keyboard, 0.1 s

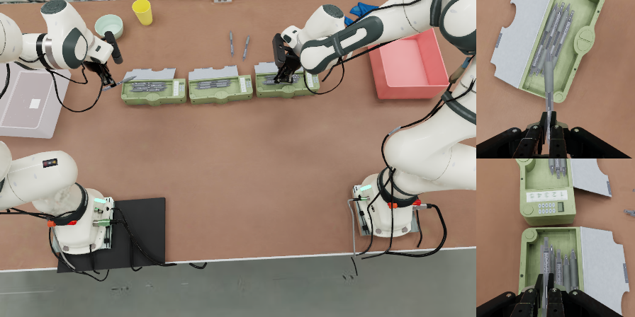R 154 1039 727, -37 93 -3, -6 1 100, 10. L -473 982 672, 7 100 -1, 39 -4 -92, 8. Camera 1105, 0 94 35, 100 0 0

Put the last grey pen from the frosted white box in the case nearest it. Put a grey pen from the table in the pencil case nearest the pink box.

R> x10 L> d9 f2 w1 e2 j1 x8
